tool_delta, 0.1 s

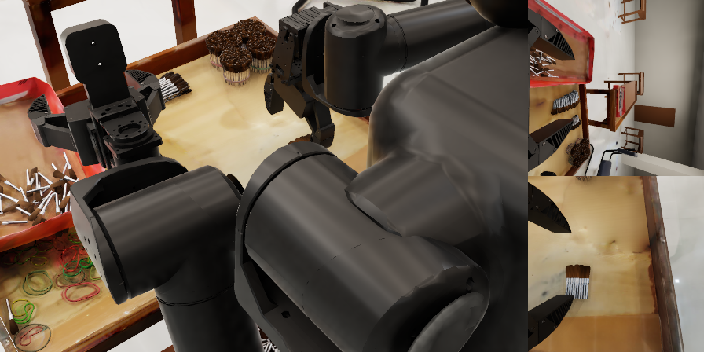R 50 727 797, -10 99 14, 57 17 -81, 94. L -211 489 623, -43 26 86, 89 -2 45, 94. Camera 734, 0 72 70, 100 0 0

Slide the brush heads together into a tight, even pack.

R473483505500500500500
